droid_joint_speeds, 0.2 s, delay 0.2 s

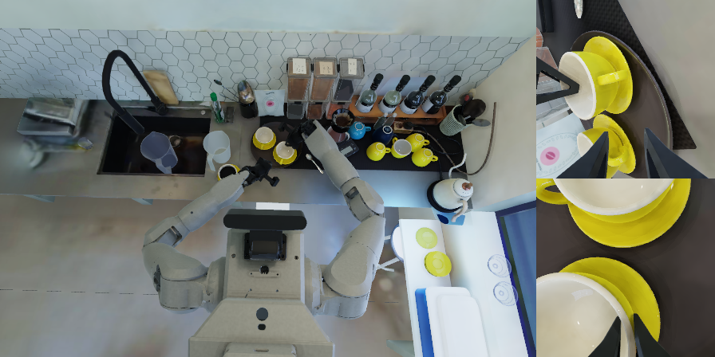R joints -44 -28 56 65 -9 -42 55, 677 -92 63, 7 46 -88, 89 -43 -15, 9. L joints 19 35 -51 -104 -53 10 43, 543 0 97, 54 -46 -70, -53 46 -71, 28. Camera 34 -22 1393, 32 2 -95, 2 -100 -1

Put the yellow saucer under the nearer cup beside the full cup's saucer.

[-0.18, -0.11, 0.01, -0.06, -0.01, 0.04, 0.19, 1.00, 0.06, -0.17, -0.05, 0.36, -0.04, -0.09, -0.15, 0.69]
